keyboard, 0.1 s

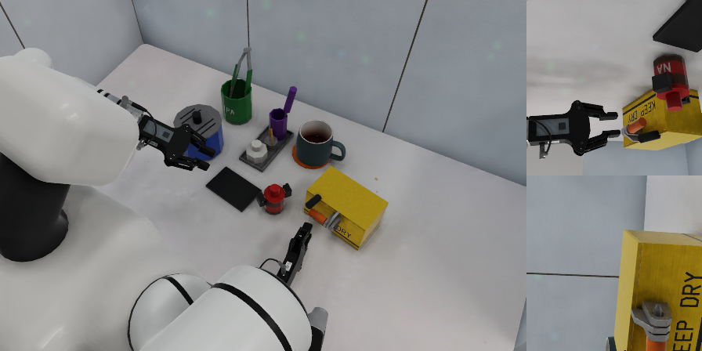R 85 763 413, 42 11 90, 2 99 -13, 25. L -110 636 503, 88 41 -24, 27 0 96, 27. Camera 835, 0 81 59, 100 0 0

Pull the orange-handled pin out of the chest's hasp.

R> a1 L> x1
